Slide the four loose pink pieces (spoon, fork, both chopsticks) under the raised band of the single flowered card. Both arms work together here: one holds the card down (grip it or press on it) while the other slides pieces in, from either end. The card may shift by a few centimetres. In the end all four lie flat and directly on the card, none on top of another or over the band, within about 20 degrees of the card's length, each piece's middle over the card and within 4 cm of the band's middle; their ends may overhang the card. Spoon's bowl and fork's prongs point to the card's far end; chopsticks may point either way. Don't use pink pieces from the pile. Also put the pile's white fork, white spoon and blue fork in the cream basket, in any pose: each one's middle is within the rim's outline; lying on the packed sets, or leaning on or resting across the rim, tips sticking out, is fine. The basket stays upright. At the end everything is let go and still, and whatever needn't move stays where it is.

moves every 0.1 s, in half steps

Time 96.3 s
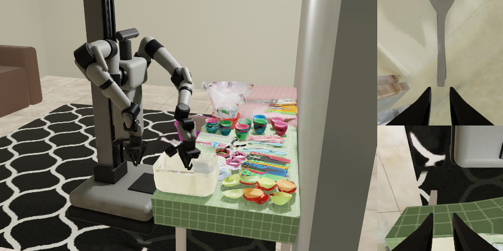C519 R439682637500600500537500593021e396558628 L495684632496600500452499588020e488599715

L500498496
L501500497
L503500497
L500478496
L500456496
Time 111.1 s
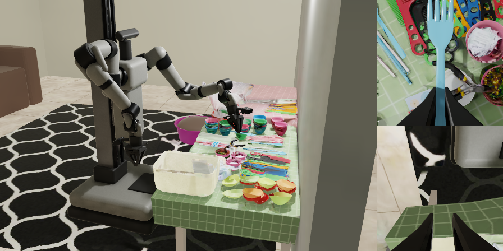C519 R439682637500600500537500593021e396558628 L560668700526591468423499436009e494628767

L424472442507562497500
L426472441506562498500
L428470442506562498500e532384516
L431470443507560497500e526388496
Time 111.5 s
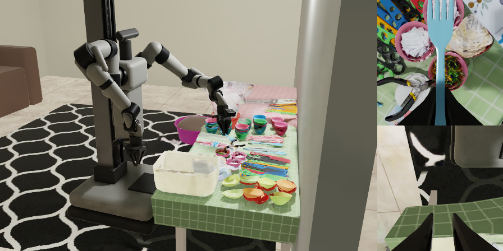C519 R439682637500600500537500593021e396558628 L540665686507593463403498477009e500610773

L433470438507560497500
L433474432505560496500
L426480419505558496500
L422484410506556493500
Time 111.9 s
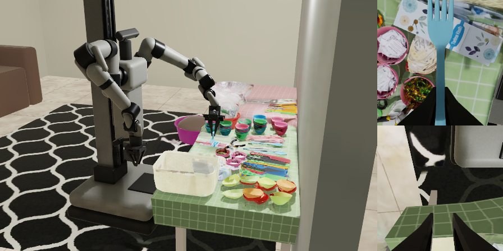C519 R439682637500600500537500593021e396558628 L524662673493594468402499519009e503596764

L421490402505556492500
L419492396506556493500
L416494395506556493500
L414494394505556492500
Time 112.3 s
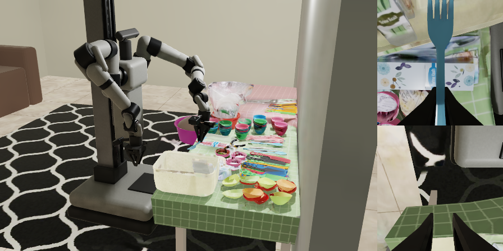C519 R439682637500600500537500593021e396558628 L507661653485596477416500555009e502590746

L413496397506556493500
L413496398508558493500
L430512413507548491500
L440528427505540492500
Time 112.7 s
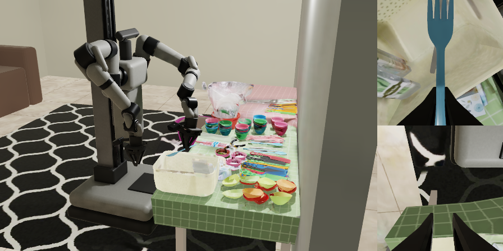C519 R439682637500600500537500593021e396558628 L492662634483598487442501581009e496589726

L466556455507524491500
L486574475507512491500
L493588488507506491500
L495586487506506489500
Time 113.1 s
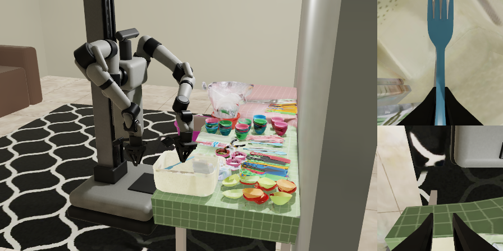C519 R439682637500600500537500593021e396558628 L489677630488599495448498586009e490594716

L493572488503506492500
L492556486499506496500
L499540492
L504530499
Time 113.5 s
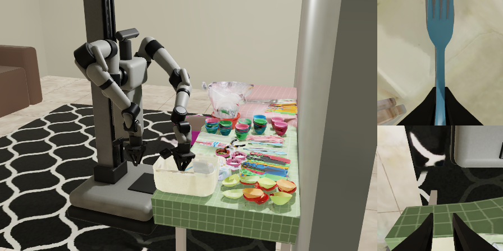C519 R439682637500600500537500593021e396558628 L488687629490599496450498587009e486600712

L505514496
L503508497
L506504498
L506504500
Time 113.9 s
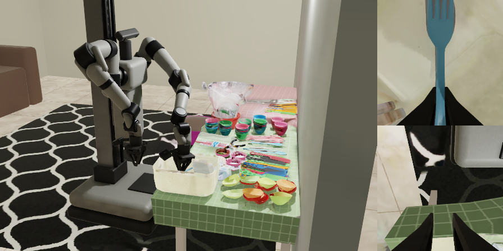C519 R439682637500600500537500593021e396558628 L488688628489599496450498587009e486601712

L506504500
L506504500
L506504500
L506502498
L506502498
L506502500
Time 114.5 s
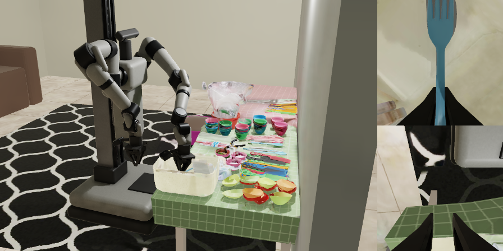C519 R439682637500600500537500593021e396558628 L488688628490599496451499587009e486601712

hold
hold
hold
L502500499499500498514
L502500499499500498512
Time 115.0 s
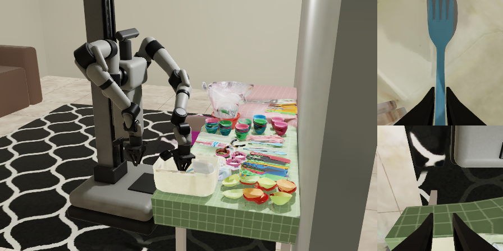C519 R439682637500600500537500593021e396558628 L488688628491599496451499587016e486601712

L500500500499500498507
hold
hold
hold
L500478500
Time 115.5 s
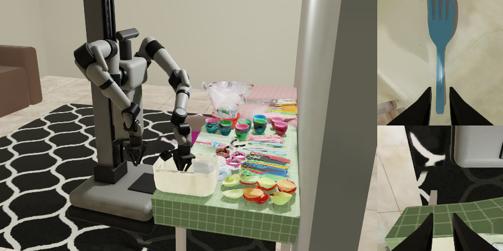C519 R439682637500600500537500593021e396558628 L488688628491599495451500587020e486600712

L499456498
L502422499
L505400502
L511396513
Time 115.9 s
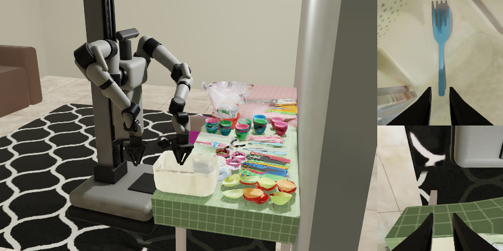C519 R439682637500600500537500593021e396558628 L487673627492599494453501588020e489592715

L517402521
L534422553
L547436578
L554452589504494500500
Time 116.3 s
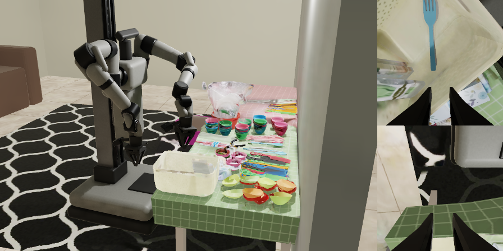C519 R439682637500600500537500593021e396558628 L492658638492599494453501588020e495582725

L555454582503494501500
L534466555
L521476537
L505488518
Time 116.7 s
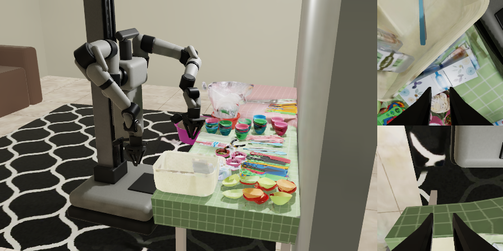C519 R439682637500600500537500593021e396558628 L500654648492600495450501587020e498577736

L495492504
L496494500
L496494500
L496494500
L496494500
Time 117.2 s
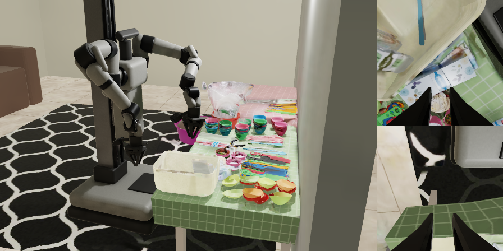C519 R439682637500600500537500593021e396558628 L500653649492600495450500587020e498576736

L497496499
hold
hold
hold
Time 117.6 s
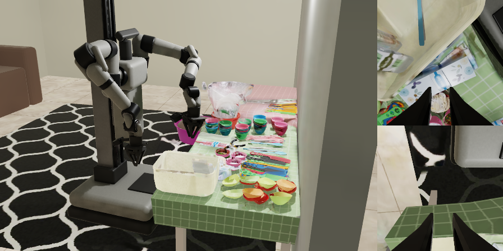C519 R439682637500600500537500593021e396558628 L499653649492600495450500587020e498576736

hold
hold
hold
hold
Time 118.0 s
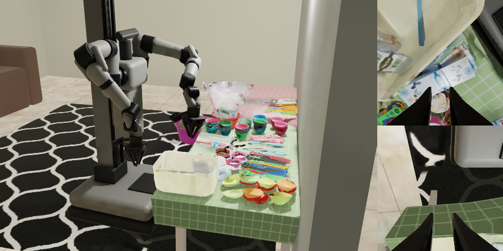C519 R439682637500600500537500593021e396558628 L499653649491600495450500587020e498576736

hold
hold
hold
hold
